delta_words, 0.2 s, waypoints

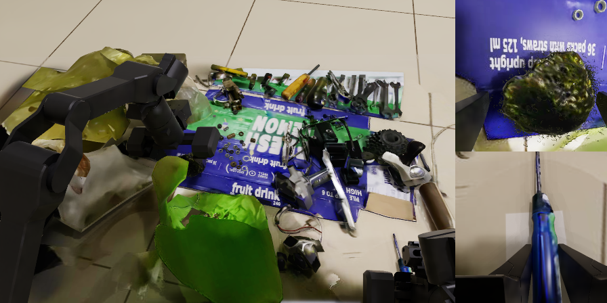R 292 681 318, 4 81 59, 100 0 -6, 16. L -103 667 589, 26 96 8, 94 -23 -25, 81. Camera 699, -1 73 68, 100 2 0

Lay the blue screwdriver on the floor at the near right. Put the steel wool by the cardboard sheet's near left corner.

R right 1 down 1 tipaway 0 open 20 L tipaway 0 close 1
